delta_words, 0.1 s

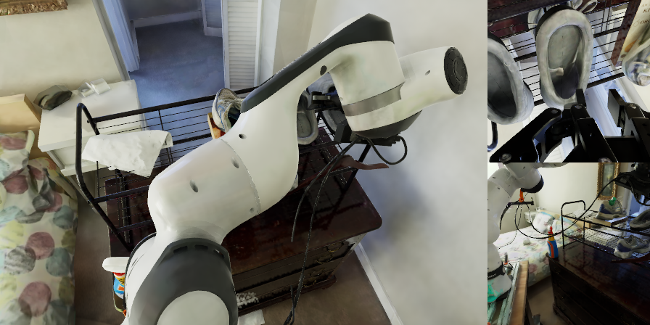R 182 536 563, -37 74 56, -93 -30 -21, 29. Camera 997, 1 81 59, 100 -1 0

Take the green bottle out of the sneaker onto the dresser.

R left 30 up 6 near 34 tipnear 5 cw 2 tipleft 7 close 1
